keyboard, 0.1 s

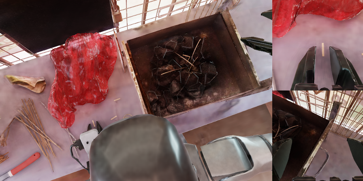R 283 452 236, -61 60 51, 66 4 75, 82. L -137 683 10, -27 53 81, 95 0 32, 19. Camera 691, 0 98 18, 100 0 0

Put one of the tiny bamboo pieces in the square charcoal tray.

L> f1 x10
